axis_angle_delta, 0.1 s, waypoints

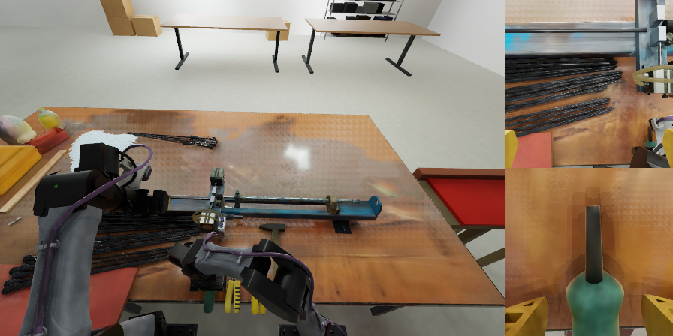R 144 98 19, -4 -3 -100, 1 -100 3, 60. L 273 265 319, 49 -2 -87, -2 -100 2, 93. Camera -48 -24 799, 70 -2 -72, 0 -100 3

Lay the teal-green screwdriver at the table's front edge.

right position: 0.6 -0.6 7.7; rotation: 0.36 -0.86 -0.36 2.3
left position: 0.0 0.0 0.0
